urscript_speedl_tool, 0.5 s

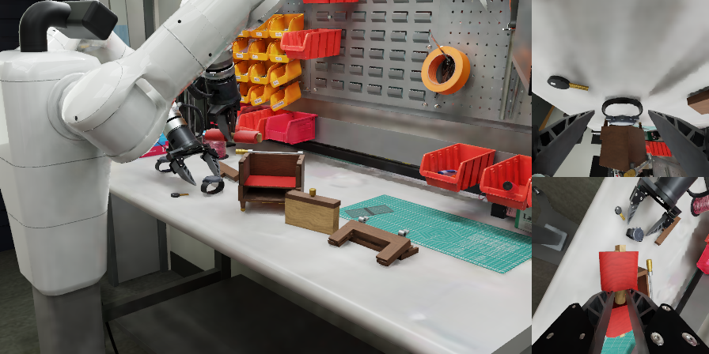R -77 278 1316, 12 94 31, 32 -33 89, 16. L -160 432 1482, 54 71 -45, 64 0 77, 82. Camera 471, 0 28 96, 100 0 0

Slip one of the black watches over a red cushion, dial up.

speedl(in_tool([0.000, 0.000, 0.000, 0.00, 0.00, 0.00]), a=5) # right
rq_move(255) # right
speedl(in_tool([0.002, 0.001, 0.025, 0.00, 0.00, 0.00]), a=5) # left
rq_move(2) # left
